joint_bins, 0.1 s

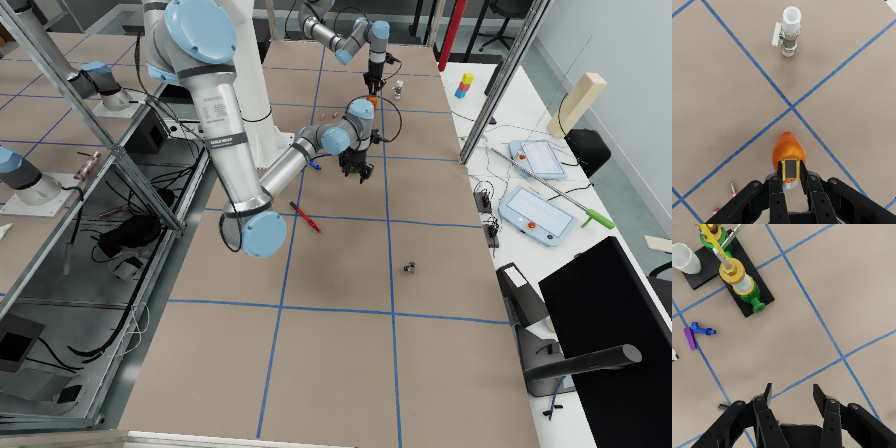R joints 46 -74 115 -98 120 -7, 443 -323 171, 0 0 -100, 86 -51 0, 66. L joints -51 -115 -100 -90 -123 -101, 530 334 139, -1 0 -100, 77 -64 -1, 27. Camera 402 -1118 1009, -2 56 -83, 100 6 1

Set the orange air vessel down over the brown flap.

128 128 128 128 128 128 191 133 120 126 135 131 141 1
